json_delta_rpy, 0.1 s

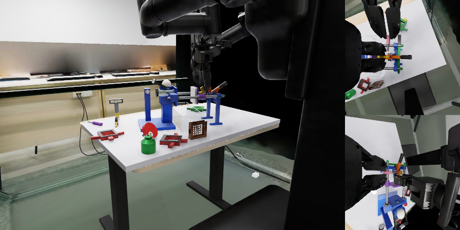R 407 -63 174, -59 31 -75, 38 92 9, 12. L 342 -12 166, -3 -6 -100, -93 37 1, 8. Camera -407 690 313, 79 -55 -26, -57 -82 0

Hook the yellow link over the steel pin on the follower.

{"right": {"position": {"x": -0.1, "y": 0.7, "z": -0.9}, "rotation": {"roll": 0.1, "pitch": 0.0, "yaw": 0.2}, "grip": 0.00}, "left": {"grip": 0.00}}
